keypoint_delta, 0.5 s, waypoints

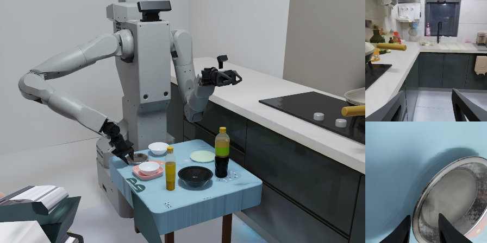R -268 855 1765, 33 91 26, 71 -42 56, 31. L 233 413 1674, 53 -12 -84, -85 0 -53, 55. Camera 875, 0 34 94, 100 0 0

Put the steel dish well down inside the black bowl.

R500500499502498501496503495 L500500500496500498504500502
